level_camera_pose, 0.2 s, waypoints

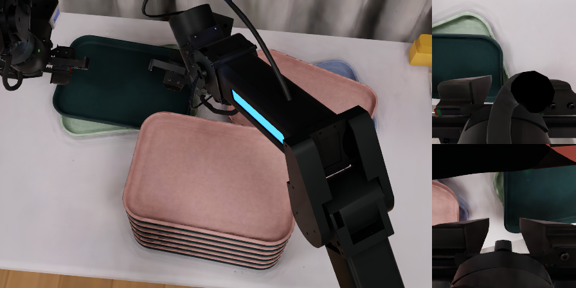R -3 837 528, -11 88 46, -96 -21 18, 39. L -249 840 542, 12 95 30, -98 7 16, 39. Camera 898, 3 90 44, 100 -3 0
R499709382489588546404479518039 L438710386512595530402507516039

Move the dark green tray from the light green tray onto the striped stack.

R498712383487588546404477517040 L439711387515594531402510517040
